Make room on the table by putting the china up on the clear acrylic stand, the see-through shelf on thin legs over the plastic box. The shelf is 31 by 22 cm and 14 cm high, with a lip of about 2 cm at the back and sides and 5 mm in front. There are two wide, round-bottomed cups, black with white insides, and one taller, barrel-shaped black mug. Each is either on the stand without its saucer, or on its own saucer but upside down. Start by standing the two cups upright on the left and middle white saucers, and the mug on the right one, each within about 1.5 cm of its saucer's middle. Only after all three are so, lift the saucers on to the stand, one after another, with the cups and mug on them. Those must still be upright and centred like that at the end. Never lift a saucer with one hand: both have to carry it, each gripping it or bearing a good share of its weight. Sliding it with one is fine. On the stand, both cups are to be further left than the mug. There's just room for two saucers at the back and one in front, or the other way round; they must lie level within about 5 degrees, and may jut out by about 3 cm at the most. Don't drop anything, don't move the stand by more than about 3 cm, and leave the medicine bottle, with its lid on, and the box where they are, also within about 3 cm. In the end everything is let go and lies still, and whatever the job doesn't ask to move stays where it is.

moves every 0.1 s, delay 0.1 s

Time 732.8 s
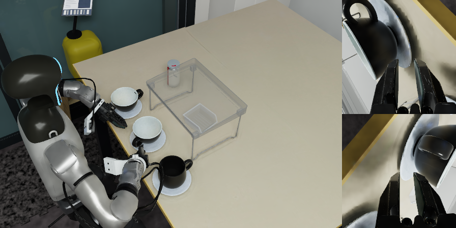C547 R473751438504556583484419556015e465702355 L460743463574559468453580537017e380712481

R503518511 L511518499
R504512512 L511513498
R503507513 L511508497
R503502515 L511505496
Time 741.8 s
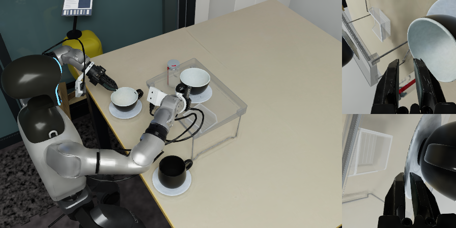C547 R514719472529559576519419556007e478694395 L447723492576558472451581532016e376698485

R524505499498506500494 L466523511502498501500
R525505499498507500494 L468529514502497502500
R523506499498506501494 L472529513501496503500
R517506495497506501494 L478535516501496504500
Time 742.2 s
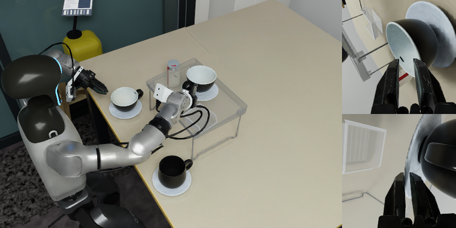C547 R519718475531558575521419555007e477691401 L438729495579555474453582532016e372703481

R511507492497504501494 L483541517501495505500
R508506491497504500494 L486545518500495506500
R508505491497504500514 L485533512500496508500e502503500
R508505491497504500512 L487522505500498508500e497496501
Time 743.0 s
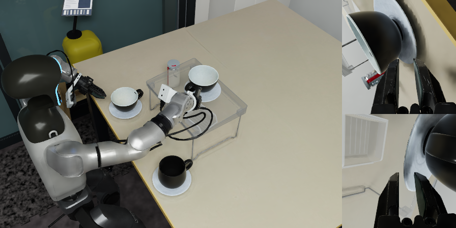C547 R522720473534560572523420556017e476690403 L435740501580557479450581531016e374709480

L494506499499500504500
L495505499
R496497494 L497503500
R492495487
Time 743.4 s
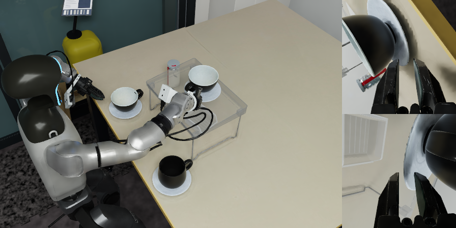C547 R523720471535560572523420556017e477690400 L433742501578560479447579530016e373708480

R486487479
R480479476
R480476480503498501500
R471475498505491499500 Le497492502
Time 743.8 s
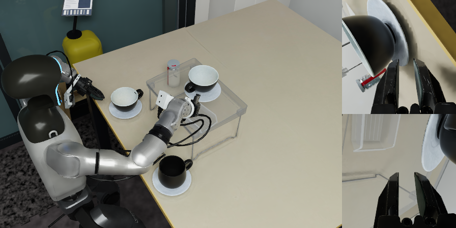C547 R519718461536563569524423559017e479693391 L434742501578559479447579530016e373708480

R463479511505485497500 Le496491502
R467483513505486497500
R466483512504485497500 L502501498
R463483513504483497500
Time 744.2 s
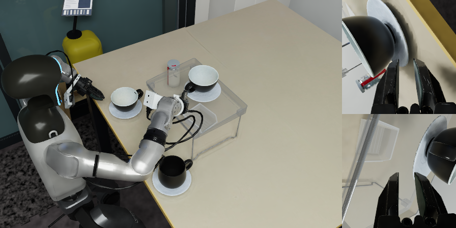C547 R508715463526562574513422561017e479693386 L434742501577560479447579530016e373706481

R469485511504485497500
R467489511504485497500
R464493511504485497500
R469494509504488497500
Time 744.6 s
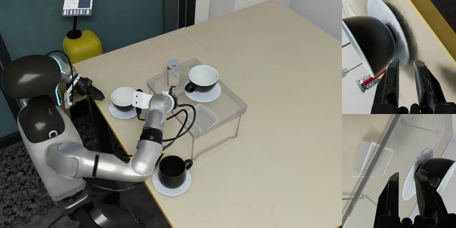C547 R496713467515560578499421561017e479694386 L434742501578559479447580530016e373706481

R470503509504490498500 Le498493501
R470511509504492498500 Le498493502
R471514509504493498500
R471516509504494498500
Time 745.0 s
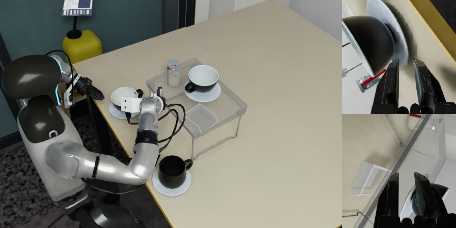C547 R485718469507560580491421560017e478697386 L434742501578560479447579530016e372704481

R472518509503494498500
R471521509503494498500
R471522509504494498500e491522504
R471523508504495498500e490524505
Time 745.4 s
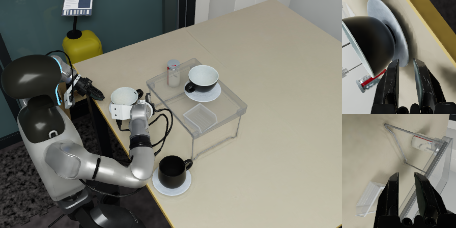C547 R475728471502560580486421559017e476703387 L434742501578559479447579530016e372705481

R471521509504495498500
R472521509504495497500
R471522509504495498500
R473521508503495498500
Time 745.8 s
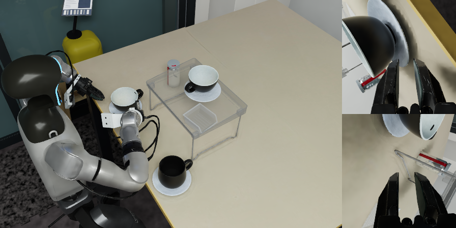C547 R465739473498559581482420558017e472710388 L434742501578559479447580530016e372704481

R481513506503496498500
R484510506503497499500
R485509505503497499500
R485509506503497500500
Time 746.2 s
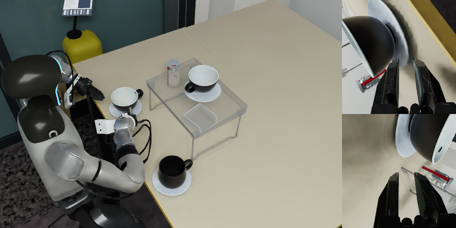C547 R459745474496559581478421557017e470714390 L434742501578560479447579530016e372704481

R488507505503498500500
R490504505503499500500
R491502504503499500500
R491501504503498500500
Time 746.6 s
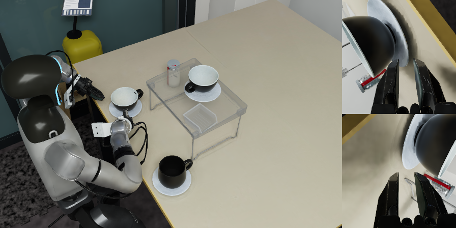C547 R456749474496559581476421556017e468716391 L434742501578560479447579530016e372704481

R491501504503498501500
R491501504503498501500
R491501504503498501500
R493499504503499501500
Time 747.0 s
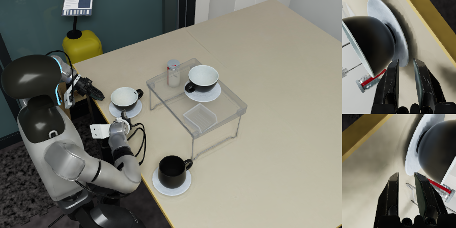C547 R454751475495559581475421556017e467717391 L434742501578560479447579530016e372704481

R495497503
R496495503
R497494503
R497494503
R497494503
R497495502
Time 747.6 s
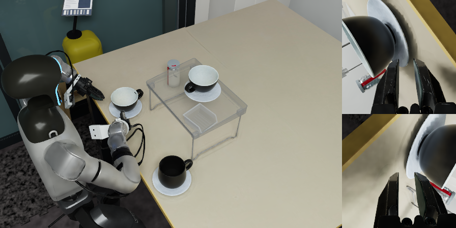C547 R453751475494558581475421555018e467717391 L434742501578560479447579530016e372704481

R499495502
R499497501
hold
hold
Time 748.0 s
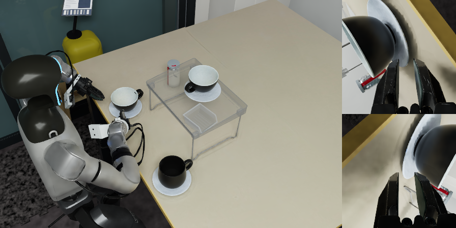C547 R453750476494557582475419554018e467717391 L434742501578560479447579530016e372704481

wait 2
R511482491501506504500
R521463481502513509500
R528449475503518512500
R528446475504519514500
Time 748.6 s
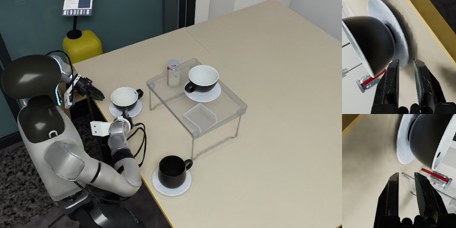C547 R459740471500555584487417554018e468716387 L434742501578560479447579530016e372704481

R530449479505519513507
R534454482505520513507
R538461490505520512508
R543465496505521511500
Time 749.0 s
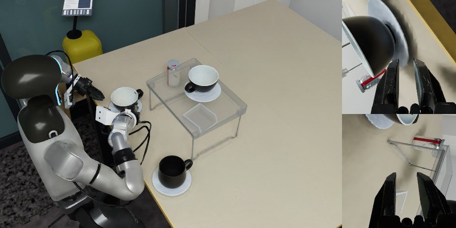C547 R469723466512550586512413549026e471713385 L434742501578560479447579530016e372704481

R544473503504520509506
R544480506503519508500
R536487506502516507500
R536488506502516507505
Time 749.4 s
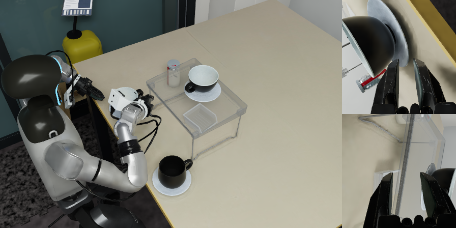C547 R483713469525547585529413539031e473709389 L434742501578560479447579530016e372704481

R538487507502516507505
R535488506502515506500
R532490505503515507505
R529490505504515507500
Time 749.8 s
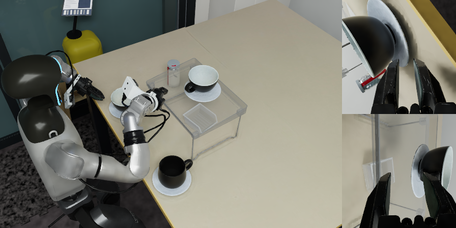C547 R494709472535546581542414530037e474706395 L434742501578560479447579530016e372704481

R526490505504513506500
R523492503506514508500
R520494502507514509500
R514495501506511507500
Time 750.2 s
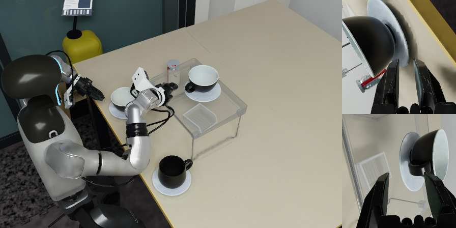C547 R501706474543544579554418517040e473704400 L434742501578560479447579530016e372704481

R511496500508512508500
R508496500510513510500
R508497500512515512500
R508498498512515513500
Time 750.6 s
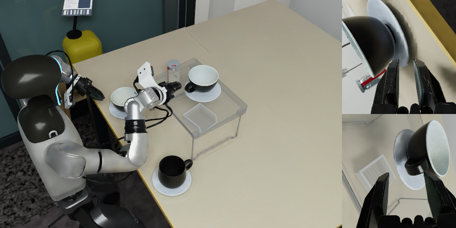C547 R503705476548541577565424500040e471705404 L434742501578560479447579530016e372704481

R507499498512515513500
R507499498512515512500
R507500498512516512500
R507500498511515512500
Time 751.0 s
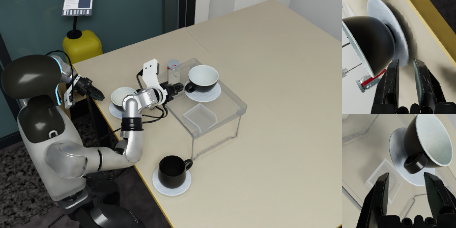C547 R505704476554538575575439476040e467707409 L434742501578560479447579530016e372704481

R507499498511515512500
R506499499511515512500
R505498500512515512500
R505497500511514512500
